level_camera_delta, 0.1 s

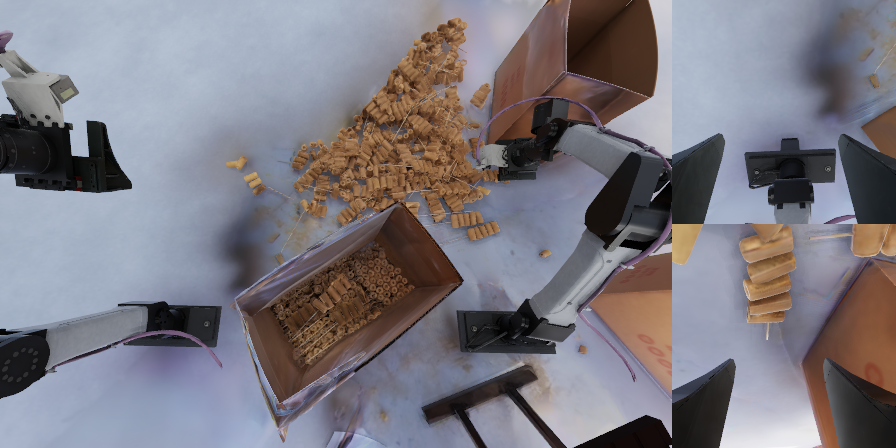R 539 738 402, 4 98 21, -3 -21 98, 67. L -407 416 204, 3 90 44, 100 1 -8, 87. Camera 830, -1 96 28, 100 1 0

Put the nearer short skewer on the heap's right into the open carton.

R499500500500500500501 L483500511501500499501
